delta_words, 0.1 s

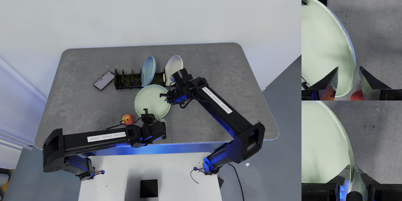R 89 719 403, -33 92 23, 94 32 7, 6. L -11 749 315, 16 68 72, 9 71 -69, 30. Camera 889, -1 87 49, 100 1 0

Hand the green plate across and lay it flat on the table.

R left 5 up 3 near 2 ccw 1 tipleft 2 close 5 L right 1 down 4 near 2 tipnear 1 cw 1 open 1
